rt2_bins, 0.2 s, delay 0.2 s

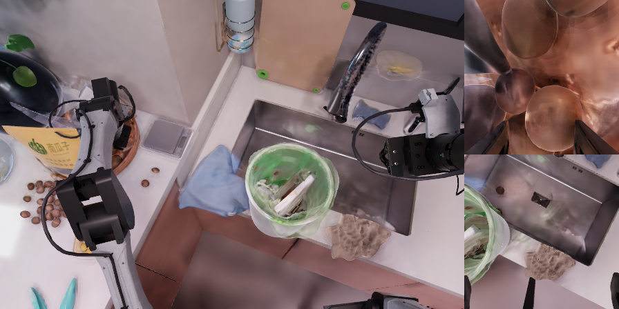R 283 -295 315, 45 -1 -89, 2 -100 2, 98. L 529 389 60, 20 40 -89, -17 -88 -44, 45. Camera 54 56 842, 45 -3 -89, -10 -99 -2

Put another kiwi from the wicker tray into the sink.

0 128 128 128 128 128 128 0 128 128 129 128 127 128 157
